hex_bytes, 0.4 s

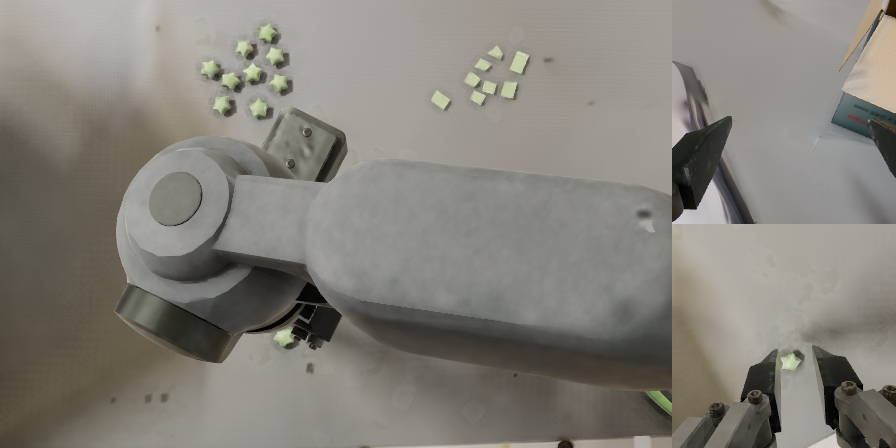R -96 823 113, 1 100 0, 90 -1 -44, 24. L -774 602 163, 41 59 70, 87 -1 -50, 88. Camera 857, -8 97 22, 100 8 0

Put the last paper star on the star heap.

78A7EB8188058057EAB82800800800800800800000
